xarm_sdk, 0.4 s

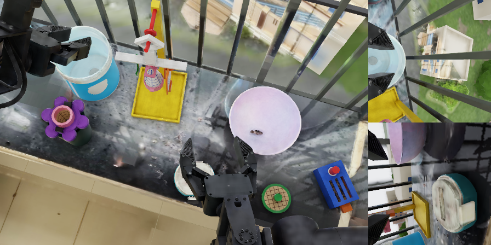R 358 -63 108, 87 -5 -49, 14 98 14, 87. L 592 156 179, 48 -41 -77, -65 -76 0, 39. Camera 174 34 891, 28 -6 -96, -21 -98 0
right.set_servo_cartesian([357.8, -62.9, 108.3, 164.3, 59.2, 158.2])
right.set_gripper_position(719)
left.set_servo_cartesian([592.3, 155.6, 178.7, 179.8, -39.5, -40.1])
left.set_gripper_position(322)

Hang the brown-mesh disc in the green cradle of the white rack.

right.set_servo_cartesian([339.6, -100.3, 106.3, 171.0, 43.8, 160.8])
right.set_gripper_position(722)
left.set_servo_cartesian([592.3, 155.6, 178.8, 179.8, -39.5, -40.1])
left.set_gripper_position(326)
